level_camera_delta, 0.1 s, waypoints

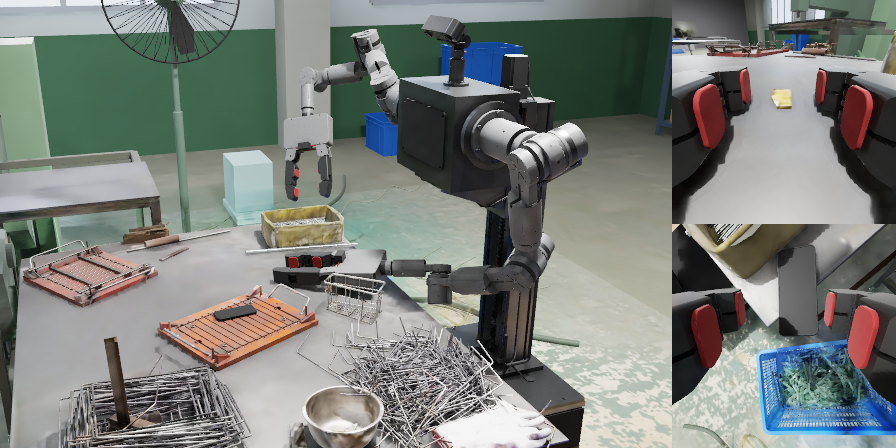R -96 782 2447, 1 86 -51, -92 21 32, 106. L -149 833 1916, -96 11 26, 26 5 96, 90. Camera 859, 0 34 94, 100 0 0

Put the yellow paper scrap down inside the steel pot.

R500500500500500500500 L501501500501499500498
